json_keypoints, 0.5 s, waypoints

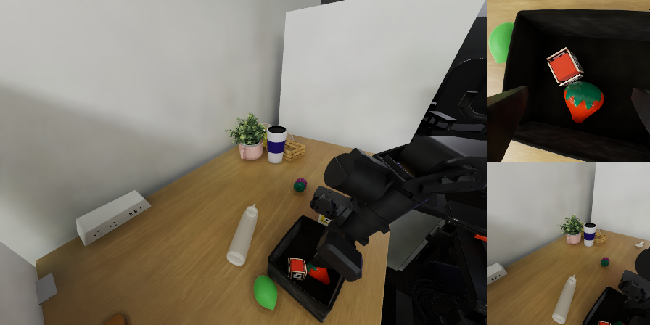R 499 282 301, 38 21 -90, 2 -97 -22, 82. Camera 491 538 652, 54 -66 -53, -79 -61 -4
{"arm": {"points": [453.0, 256.6, 408.5, 498.0, 332.1, 312.2, 500.4, 232.6, 289.4]}}

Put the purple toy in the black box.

{"arm": {"points": [470.7, 156.8, 478.8, 554.2, 208.9, 393.3, 527.2, 113.8, 369.5]}}
